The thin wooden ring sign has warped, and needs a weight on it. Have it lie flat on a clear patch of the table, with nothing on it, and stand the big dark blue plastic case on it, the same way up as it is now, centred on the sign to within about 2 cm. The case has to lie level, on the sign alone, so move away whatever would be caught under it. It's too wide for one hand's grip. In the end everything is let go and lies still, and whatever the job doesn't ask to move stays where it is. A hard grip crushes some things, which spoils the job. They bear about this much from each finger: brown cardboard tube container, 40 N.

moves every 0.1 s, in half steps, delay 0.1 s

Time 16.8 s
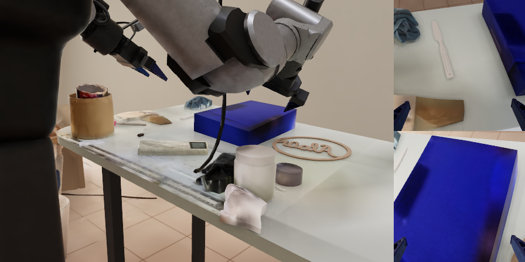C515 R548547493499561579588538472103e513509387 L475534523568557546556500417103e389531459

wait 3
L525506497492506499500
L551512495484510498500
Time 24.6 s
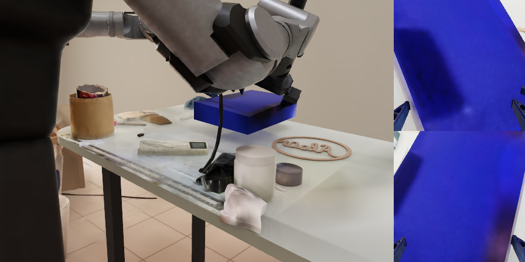C515 R545547497501563578588536470104e514508388 L525546515577564494529458414104e409494506

R482488514 L515486480499504494500
R482488514 L515486480499504496500
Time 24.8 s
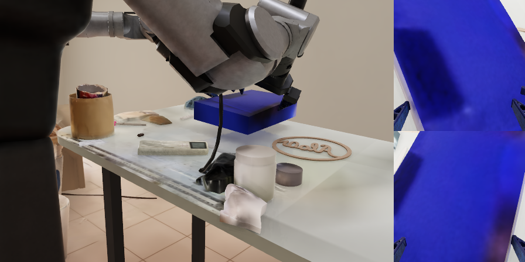C515 R545547497501563578588536470104e514508388 L525546515577564495529458414104e409494506

R482488514 L515484480499504496500
R482486514 L515484480499504496500
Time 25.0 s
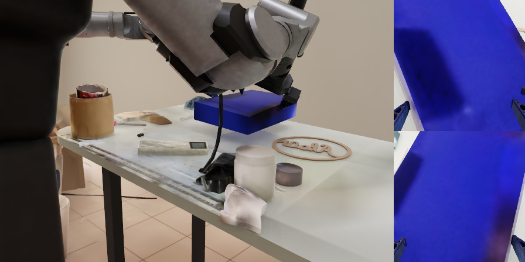C515 R545547497501563578588536470104e514508388 L525546515577564495529458414104e409494506

R482488514 L515486480499504496500
R482488514 L515486480499504496500
R497486493 L527486464499504496500
